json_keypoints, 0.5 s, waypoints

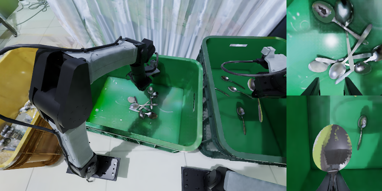R 281 -329 297, 17 -6 -98, 4 -100 7, 5. L 366 73 152, 5 -3 -100, -72 -69 -1, 28. Camera 56 -3 653, 46 11 -88, 12 -99 -6
{"right": {"points": [261.3, -321.8, 414.8, 280.9, -316.7, 295.9, 282.0, -341.5, 297.6]}, "left": {"points": [360.2, 76.4, 272.1, 348.5, 56.2, 152.0, 382.9, 89.4, 152.5]}}

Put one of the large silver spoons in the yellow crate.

{"right": {"points": [258.6, -328.1, 415.4, 281.8, -326.8, 297.2, 281.6, -346.7, 298.6]}, "left": {"points": [355.4, 76.9, 262.8, 337.8, 60.3, 142.9, 372.5, 93.2, 142.8]}}
